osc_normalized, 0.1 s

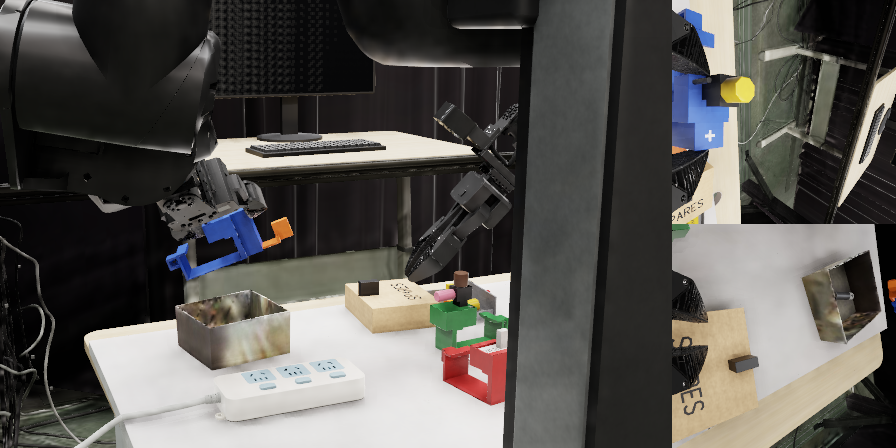R 397 -165 79, 23 62 -75, 95 -31 4, 19. L 422 98 170, 77 -48 -42, -35 -87 35, 60. Camera -599 405 400, 89 -40 -21, -41 -91 0

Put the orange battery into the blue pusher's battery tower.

[0.043, -0.149, -0.023, -0.059, 0.028, 0.059, 0.58, 0.000, -0.026, 0.030, -0.165, 0.030, 0.087, 0.59]
